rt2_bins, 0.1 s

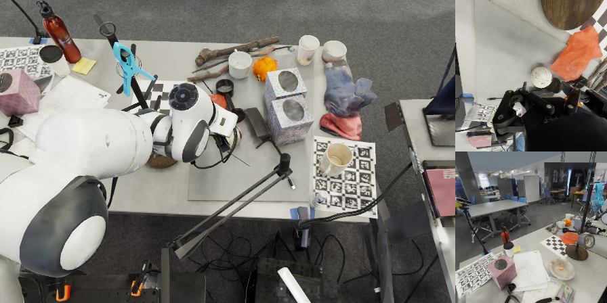R 617 -347 118, 26 -23 -94, 92 37 17, 87. Camera 109 -359 997, 45 -1 -89, -2 -100 0

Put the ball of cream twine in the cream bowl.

0 128 128 128 128 128 128 0
